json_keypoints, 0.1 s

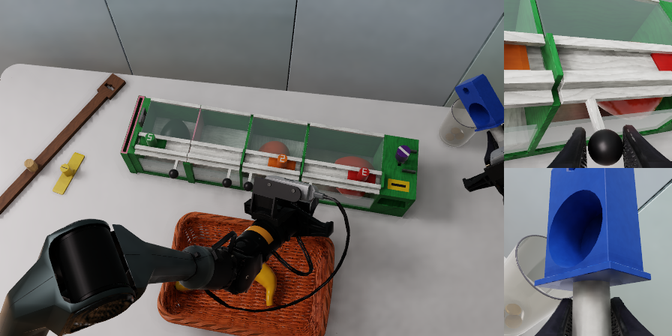R 497 -417 139, 96 12 -24, 26 -72 65, 20. L 353 -93 93, 71 -49 -50, -30 -86 42, 18. Camera 20 -35 939, 41 5 -91, 12 -99 0
{"right": {"points": [381.6, -432.4, 168.2, 492.0, -403.2, 126.2, 502.2, -431.8, 152.0]}, "left": {"points": [267.6, -34.0, 152.1, 347.6, -109.4, 100.4, 359.0, -77.2, 84.7]}}

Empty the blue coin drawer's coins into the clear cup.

{"right": {"points": [357.4, -418.7, 174.7, 467.8, -393.3, 132.9, 474.9, -414.3, 147.3]}, "left": {"points": [267.6, -34.0, 152.2, 348.5, -106.7, 99.1, 358.0, -79.9, 86.0]}}
